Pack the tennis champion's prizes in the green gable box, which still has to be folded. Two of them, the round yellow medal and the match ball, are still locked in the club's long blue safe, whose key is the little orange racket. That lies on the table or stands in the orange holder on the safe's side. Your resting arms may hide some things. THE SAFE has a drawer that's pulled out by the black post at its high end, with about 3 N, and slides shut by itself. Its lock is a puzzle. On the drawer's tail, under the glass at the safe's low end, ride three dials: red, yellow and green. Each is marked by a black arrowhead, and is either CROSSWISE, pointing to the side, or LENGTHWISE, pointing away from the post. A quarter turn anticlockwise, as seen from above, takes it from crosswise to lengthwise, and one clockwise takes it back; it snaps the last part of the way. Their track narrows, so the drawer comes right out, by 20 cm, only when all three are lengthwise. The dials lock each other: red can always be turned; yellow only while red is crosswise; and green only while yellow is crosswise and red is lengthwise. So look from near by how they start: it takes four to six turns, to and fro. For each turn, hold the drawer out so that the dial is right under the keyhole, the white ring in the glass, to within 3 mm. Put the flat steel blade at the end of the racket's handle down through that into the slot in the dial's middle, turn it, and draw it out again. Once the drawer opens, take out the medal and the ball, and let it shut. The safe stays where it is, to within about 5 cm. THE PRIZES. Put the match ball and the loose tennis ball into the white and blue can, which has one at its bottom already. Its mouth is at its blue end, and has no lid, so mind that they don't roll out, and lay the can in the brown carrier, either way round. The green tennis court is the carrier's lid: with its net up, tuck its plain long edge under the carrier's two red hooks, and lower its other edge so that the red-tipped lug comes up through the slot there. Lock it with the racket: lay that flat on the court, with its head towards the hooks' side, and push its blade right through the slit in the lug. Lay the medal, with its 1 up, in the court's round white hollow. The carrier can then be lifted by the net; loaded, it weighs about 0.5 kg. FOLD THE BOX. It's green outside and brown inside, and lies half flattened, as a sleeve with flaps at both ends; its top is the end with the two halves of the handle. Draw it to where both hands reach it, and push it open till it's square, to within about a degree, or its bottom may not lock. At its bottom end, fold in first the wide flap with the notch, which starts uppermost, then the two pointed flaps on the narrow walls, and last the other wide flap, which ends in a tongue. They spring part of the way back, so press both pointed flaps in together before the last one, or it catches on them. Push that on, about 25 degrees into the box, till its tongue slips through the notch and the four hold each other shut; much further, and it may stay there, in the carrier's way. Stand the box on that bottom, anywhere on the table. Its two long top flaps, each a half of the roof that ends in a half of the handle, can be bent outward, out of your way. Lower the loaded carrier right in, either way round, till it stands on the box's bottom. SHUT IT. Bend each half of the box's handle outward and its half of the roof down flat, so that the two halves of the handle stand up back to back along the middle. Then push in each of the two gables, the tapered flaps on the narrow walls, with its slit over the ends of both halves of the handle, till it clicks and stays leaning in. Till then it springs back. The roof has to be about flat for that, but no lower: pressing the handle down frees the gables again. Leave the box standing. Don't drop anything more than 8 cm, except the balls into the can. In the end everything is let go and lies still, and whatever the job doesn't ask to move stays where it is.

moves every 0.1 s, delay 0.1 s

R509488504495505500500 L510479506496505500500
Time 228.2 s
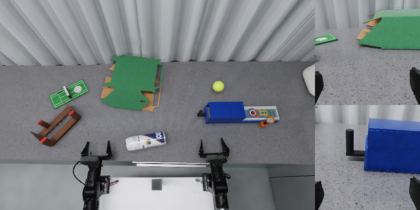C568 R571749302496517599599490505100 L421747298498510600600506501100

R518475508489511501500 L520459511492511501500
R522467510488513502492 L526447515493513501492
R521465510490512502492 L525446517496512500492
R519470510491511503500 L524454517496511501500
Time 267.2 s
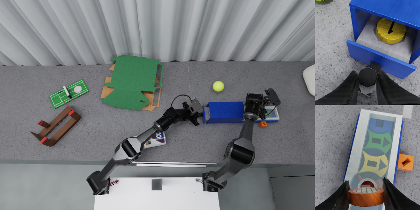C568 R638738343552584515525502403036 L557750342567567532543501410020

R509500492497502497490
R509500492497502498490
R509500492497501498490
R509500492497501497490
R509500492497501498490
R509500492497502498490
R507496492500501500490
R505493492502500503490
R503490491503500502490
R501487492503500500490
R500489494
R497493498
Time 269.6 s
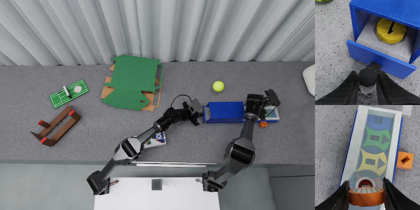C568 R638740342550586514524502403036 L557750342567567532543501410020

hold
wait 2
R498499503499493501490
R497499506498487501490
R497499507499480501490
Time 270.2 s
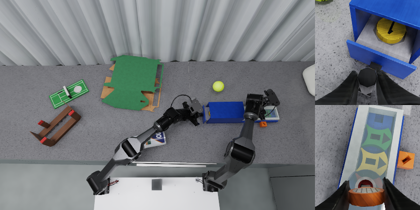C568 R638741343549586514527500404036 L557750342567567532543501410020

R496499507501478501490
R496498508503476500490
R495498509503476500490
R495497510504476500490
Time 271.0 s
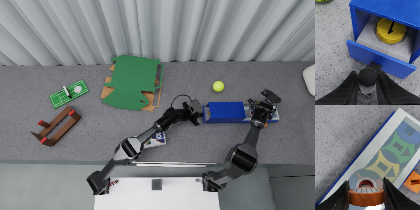C568 R638741344536587534569499428035 L557750342567567532543501410020

R493495512506477501490
R493495512506478501490
R492494512507478501490
R491494512507478501490
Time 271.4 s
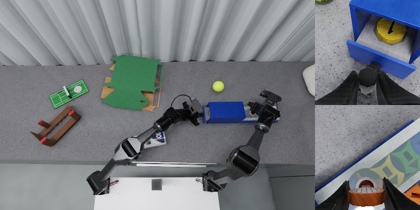C568 R637741344526587542585499448035 L557750342567567532543501410020

R491494512507477502490
R490494512507477503490
R489493513506477503490
R489480512506484504490
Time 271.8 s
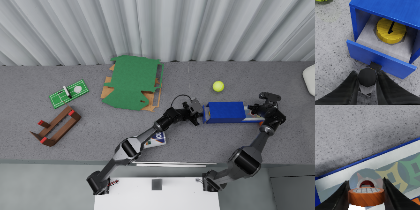C568 R637741344515586548596500472035 L557750342567567532543501410020

R489467512507491504490
R492468512507503505490 L485500501
R495473511508511504490 L471501501
R497481510507518504490 L461502501
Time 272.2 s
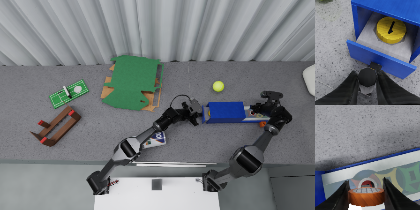C568 R637737344510587548598501479036 L554750342567567532543501410020

R497483509507521503490 L460502501
R497482511508515501490 L472501501
R497482511508514500490 L476502501
R497485510508512500490 L478502501
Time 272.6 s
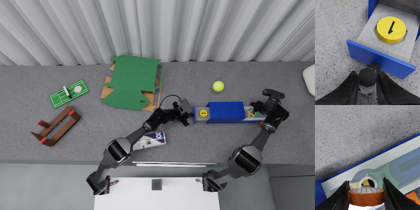C568 R637736344517588544592502460036 L542750342567567532543501410020

R498485509508512500490 L478502501499500500490
R497486509508510500490 L482501501
R497487509507514500490 L490502501
R498488508506518500490 L495501501
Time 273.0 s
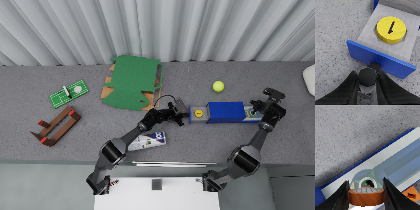C568 R638735344524588541586501448036 L536750341567567532543501410020

R498489507506521500490 L497501500
R498489506506522500490 L498501500
R499490505506522500490 L498501501
R500490504505522500490
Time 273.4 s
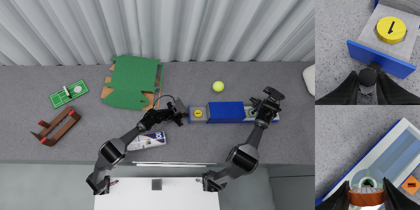C568 R638735344534588534571500430036 L535750341567567532543501410020

R500492503505522500490
R500493502505522500490
R500494500506522499490
R500493498507522498490
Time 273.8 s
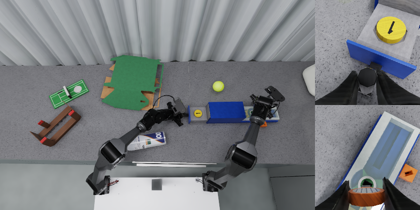C568 R638735343542587525551500414036 L535750341567567532543501410020

R499493499506515497490
R499494498507515497490
R498495496508516497490
R498495496507513498490
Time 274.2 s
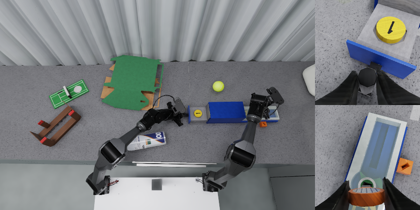C568 R638734343549585520532504405036 L535750341567567532543501410020

R499494498505507498490
R499492499503502498490
R499492499
R499492500
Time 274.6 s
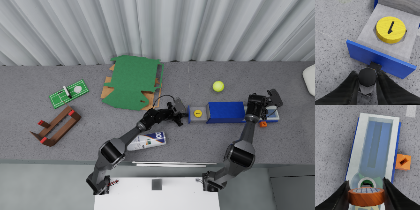C568 R638735342551584519523507403036 L535750341567567532543501410020

R499492500
R499493500
R499493500
R499493500
R499493500
R499493500
R499493500
R500494500
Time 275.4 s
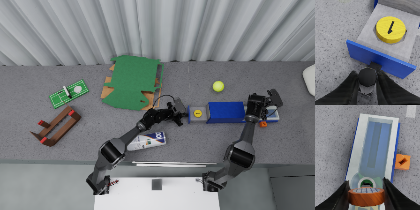C568 R638734342551584519523507403036 L535750341567567532542500409020

R500495501
R500495501
R500495501
R500495501
R500495501
R500496500
R500497501
R500498501
hold
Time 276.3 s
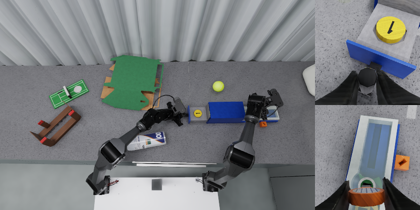C568 R638733341552583519524508403036 L535750341567567532542500409020

hold
R501506502499500500490
R502511503497500501490
R501512503497500501490
R502514503497500501490
R502514503497500501490
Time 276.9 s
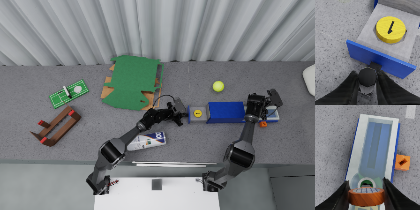C568 R638735342552584518524506403036 L535750341567567532542500409020

R501514503497500501490
R501515503497500502490
R502515503497500502490
R502515503497500502490
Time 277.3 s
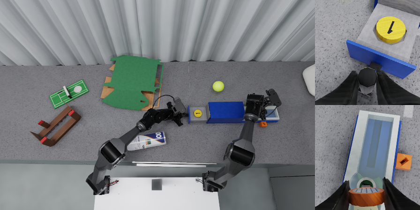C568 R638737342551584516524504403036 L535750341567567532542500409020

R501512503497500501490
R501509502
R501506502
R501504501
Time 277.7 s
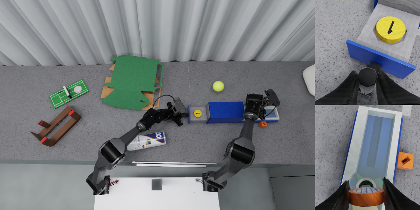C568 R638740343551585514524502403036 L535750341567567532542500409020

R501504501
R501504501
R501504501
R501504501
R500504501
R501504501
R501503501
R500503501
R500502501
R500502501
R500502501
R501502501
R501502501
hold
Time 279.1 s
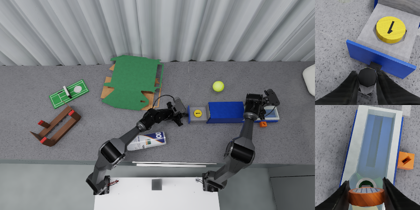C568 R638741343550585514524502403036 L535750341567567532543500409020

hold
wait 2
R500500503499493501490
R500501505498486501490
R500500506499480501490
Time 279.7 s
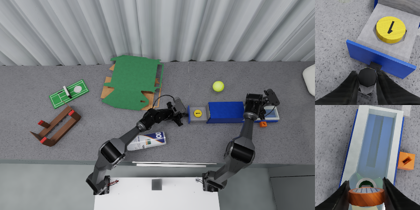C568 R638741343550585514527500404036 L535750341567567532543500409020

R499500507501478501490
R498500508503477501490
R498499508504476500490
R498499509505476500490
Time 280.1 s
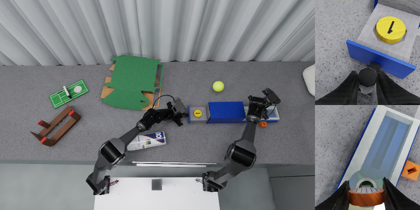C568 R638741344545586523549498413036 L535750341567567532543500409020

R497498510505477500490
R497497511506477500490
R497497511506478501490
R497496511507478501490
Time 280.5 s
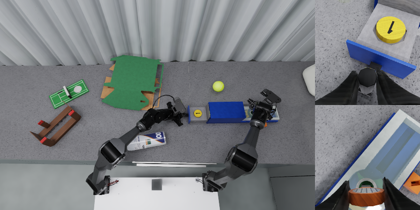C568 R638741344535587535572499431036 L535750341567567532543500409020

R496496512507478501490
R496496512507478501490
R495495512507478501490
R495495512508479502490
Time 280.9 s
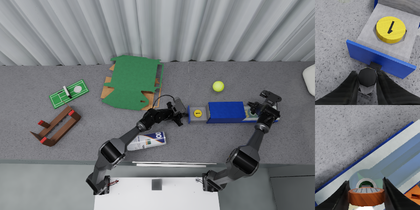C568 R638741344526587543586499448036 L535750341567567532543500409020

R494494512508479502490
R493494512507479503490
R492494513507478504490
R491481512507485504490
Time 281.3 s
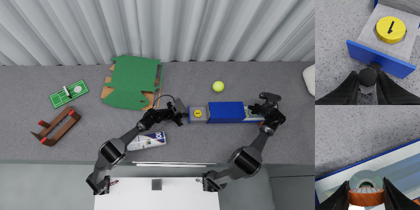C568 R637741344513586549597499475036 L535750341567567532543500409020

R491468511507492505490
R491463511508497505490 L515499499
R490463511508499505490 L529499499
R490476509507500506490 L526498500
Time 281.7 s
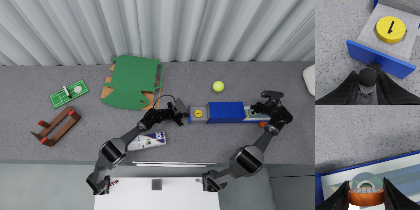C568 R637734345510586550598499483036 L537750341567567532543500410020

R492488505505500506490 L526498500
R494496503503500505490 L526498499
R496497502503500504490 L526498499
R496496503503500504490 L518498500
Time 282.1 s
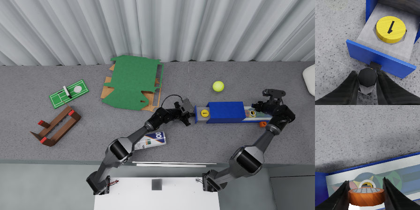C568 R637732345510586550599499483036 L546750342567568531543500410020

R496496504504500503490 L515498500
R495496504504500503490 L514498500
R495496504504500504490 L513498499
R495496504504500504490 L511498500
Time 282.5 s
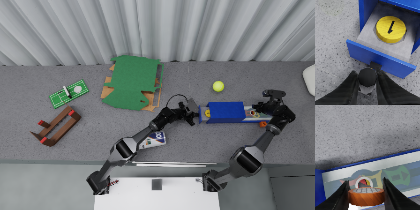C568 R638732344511587548598497483036 L551750342566568531543500410020

R494496504504500504490 L510498500
R494496504504500504490 L510498499
R494496504504500504490 L509498499
R494496504504500504490 L509498500
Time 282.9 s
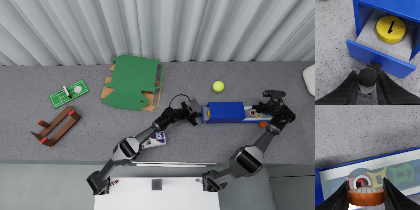C568 R638732343512587547598496483036 L555750342566568531543500410020

R494496505504500504490 L507498500
R493496505504500505490 L504498500
R492496506505500505490 L501498500
R492495506505500505490
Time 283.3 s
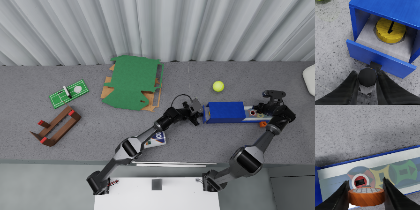C568 R639733342512588546598495483036 L557750342566568532543500410020

R493495507505500505490
R493495507505500505490
R493495507505500505490
R493495507505500505490
R493495507506500505490
R494495507505500504490
R494495507505500504490
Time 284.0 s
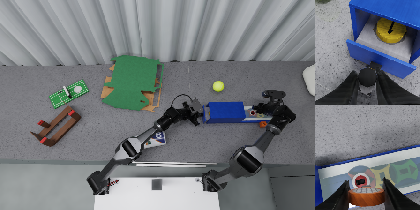C568 R638733342512588546598495483036 L557750342566568532543500410020

R493495507505500504490
R493495507505500504490
R494495507505500504490
R494496507505500504490
R493496507505500504490
R494495507505500504490
R494495507505500504490
R493495507505500504490
R494495507505500504490
R494495507505500504490
R494496507505500504490
R493496507505500504490
R494495507505500504490
R494495507505500504490
R494495507505500504490
R493495507505500504490
R493495507505500504490
R495496506504500503490
R495496505504500503490
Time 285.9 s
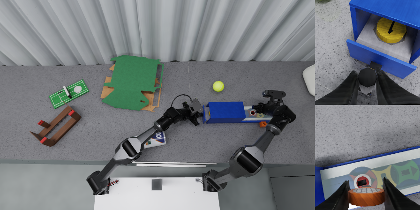C568 R638733343511588547598497483036 L557750342566568532543500410020

R495496505504500503490
R496496505504500503490
R496496505504500503490
R494502507506501504490
R492507510507501506490
R492507509507501505490
R494506508506501504490
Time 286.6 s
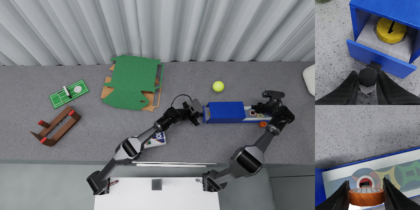C568 R637735344509587548598500482036 L557750342566568532543500410020

R496506506505501502490
R496504505505500502490
R496501505505500502490
R495500505505500502490
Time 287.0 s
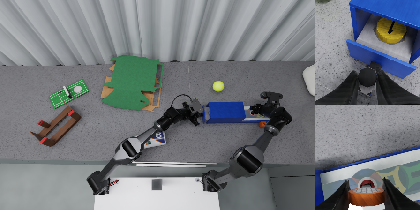C568 R637738344508587549598501481036 L557750342566568532543500410020

R496501505504501502490
R496503504504501502490
R495503504504500502490
R495501505504500502490
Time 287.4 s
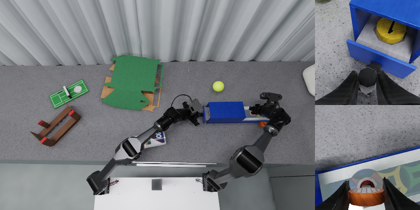C568 R637740344508587549598501481036 L557750342566568532543500410020

R495498505504500502490
R495496505504500502490
R495496505504500502490
R495496505504500502490
R495496505504500502490
R495496505504500502490
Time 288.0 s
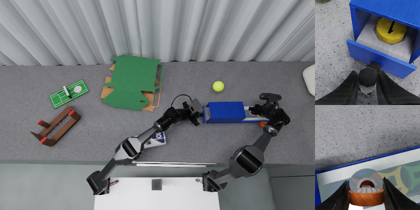C568 R637741344508587549598501481036 L557750342566568532543500410020

R495497504504500502490
R496497504503500501490
R496497504
R496497504
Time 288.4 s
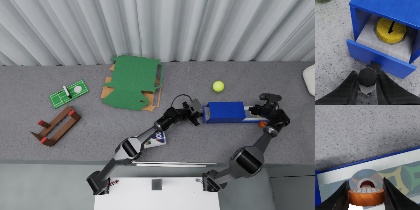C568 R637741344508586550598502481036 L557750342566568532543500410020

R496497504
R496497504
R497497503
R497497503
R497497503
R497497503
R497497503
R497497503
R498498503
R498498503
R498498503
R498498503
R497497505500507499490
R497496506499513498490
R499496506499518498490
R501496504500521498490
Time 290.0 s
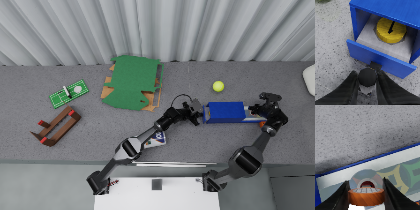C568 R637741344513586548596501472035 L557750342566568532543500410020

R502496503501522498490
R503496502502522497490
R504496502501522497490
R505496501501522496490
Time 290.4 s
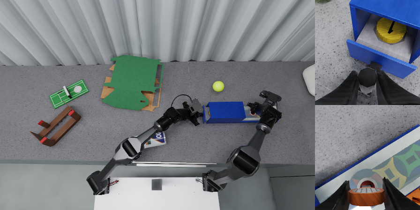C568 R637741344525587543586500449035 L557750342566568532543500410020

R506496500501522496490
R507496500500521496490
R508496498500521495490
R508496497499522495490
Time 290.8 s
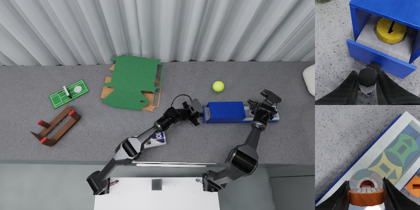C568 R638741344536586536570500429035 L557750342566568532543500410020

R509496496498523495490
R510495495497523494490
R510495495496523494490
R510494493496523493490
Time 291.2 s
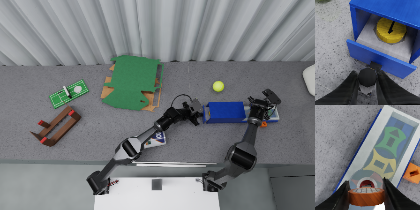C568 R638741344543586525549501413035 L557750342566568532543500410020

R510494491498522493490
R510493490500522492490
R509481490502514490490
R509470490502507489490
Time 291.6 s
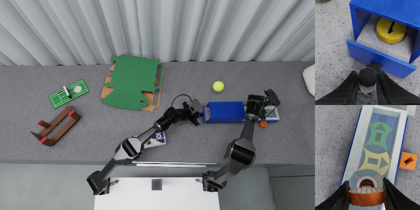C568 R638740343549586516526503404035 L557750342566568532543500410020

R509470491501502489490
R508471493501501490490 L492501500
R510477491500501491490 L485501500
R513482490499501492490 L482501500
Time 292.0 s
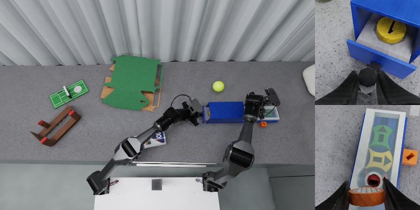C568 R635734344550584522524511403035 L555750342566568532543500410020

R516486489497501491490 L487501500
R517490490496501491490 L489501500
R518493490495501492490 L490501500
R518494491495501492490 L490501500
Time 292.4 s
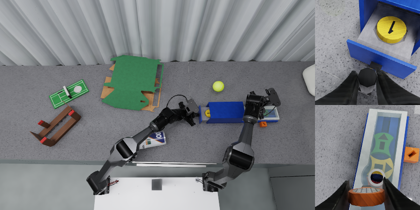C568 R633732344549584525524514404035 L551750342566568532544501410020

R517494491495501492490 L490501500
R518494490495501492490 L490501500
R518494491495501492490 L490502500
R519494491495501491490 L492501500
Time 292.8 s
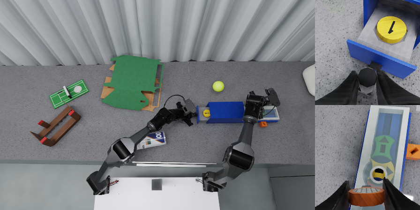C568 R632733344547584525523516404035 L548750342566568532544501410020

R520494490495502491490 L495501500
R520493490494502491490 L498501500
R520493489494501491490
R520493489494501491490
